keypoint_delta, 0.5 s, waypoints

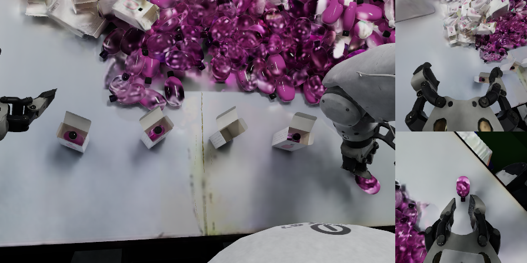R 537 806 104, 54 72 -43, -63 0 -78, 30. L -143 645 200, 21 58 79, 97 -2 -25, 120. Camera 854, 21 96 20, 98 -21 0

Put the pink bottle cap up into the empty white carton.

R497526500504500502499499495
